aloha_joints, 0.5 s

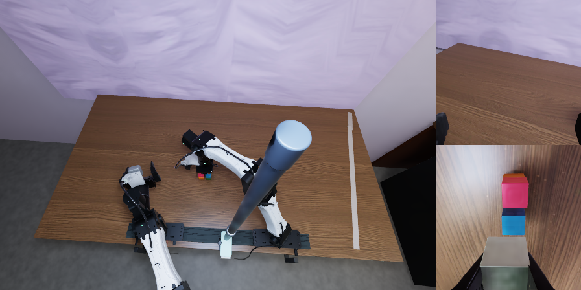R joints 50 124 108 -75 0 -40, 266 73 120, -1 -1 -100, 100 0 -1, 25. L joints 30 4 4 -8 14 -1, 223 336 206, 95 29 -11, 29 -95 7, 96. Camera -100 18 1009, 49 1 -87, 5 -100 2
[0.516, 0.069, 0.072, -0.131, 0.237, -0.025, 1.00, 0.872, 2.171, 1.882, -1.300, -0.002, -0.695, 0.26]

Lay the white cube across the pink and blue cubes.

[0.516, 0.069, 0.072, -0.131, 0.237, -0.025, 1.00, 0.873, 2.219, 1.793, -1.148, -0.001, -0.695, 0.00]
